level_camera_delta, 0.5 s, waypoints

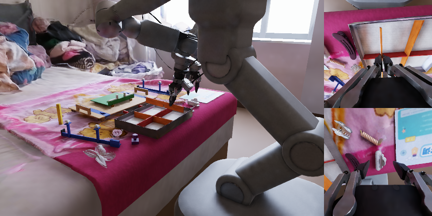R 168 396 1381, 0 100 0, 72 0 70, 69. L 43 396 1181, -24 96 16, -55 0 -83, 4. Camera 466, 0 33 94, 100 0 0

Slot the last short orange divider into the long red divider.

R500500500500500500501 L508506495500500500496
